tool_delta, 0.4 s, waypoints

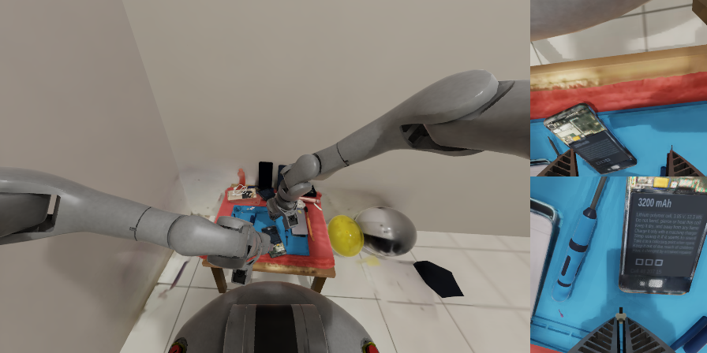R 40 620 547, -15 90 40, -94 0 -34, 3. L -19 576 384, 14 83 55, -97 0 24, 74. Base. Camera 668, 0 59 81, 100 0 0

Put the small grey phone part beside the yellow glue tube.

R457499520500501499497 L514483509492506486499 B499500500
